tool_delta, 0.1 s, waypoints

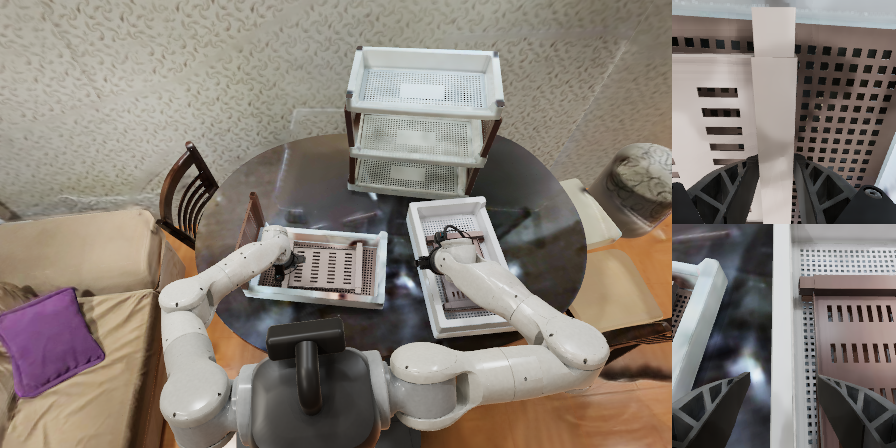R 276 1084 589, -4 88 47, 100 -1 9, 49. L -196 1221 666, 1 97 24, -100 -1 6, 22. Camera 1256, -2 82 57, 100 2 0

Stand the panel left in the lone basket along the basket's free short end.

R499500500500500500501 L489499470501499500478
